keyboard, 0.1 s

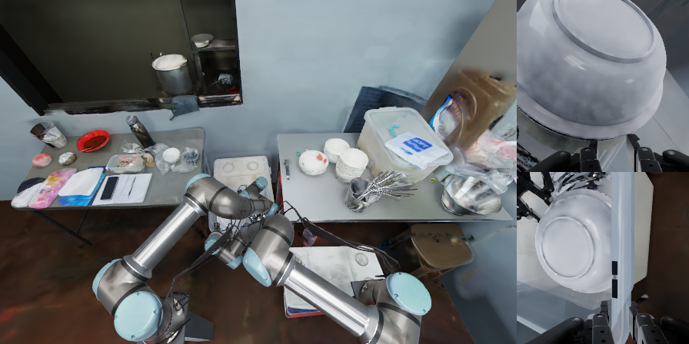R -254 1251 542, -10 81 58, 13 58 -80, 23. L -136 1309 778, -47 88 9, -70 -43 56, 34. Camera 971, -1 78 62, 100 1 0

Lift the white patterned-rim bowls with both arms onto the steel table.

R> x22 L> a3 r6 s2 z8
